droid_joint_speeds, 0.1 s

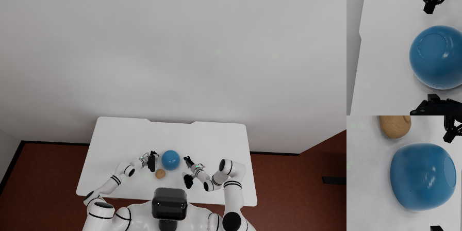R joints 65 103 -35 79 -30 -54 -107, 385 -78 65, 62 40 -67, 62 26 74, 0. L joints -15 -107 -58 -78 142 -35 67, 393 118 67, 50 -37 -78, -85 -5 -52, 0. Camera 9 -13 1320, 49 3 -87, 6 -100 0

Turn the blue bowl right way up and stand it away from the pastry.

[-0.01, 0.01, 0.00, -0.01, -0.01, 0.01, 0.00, 1.00, 0.03, -0.08, -0.07, -0.02, 0.12, -0.05, -0.09, 1.00]
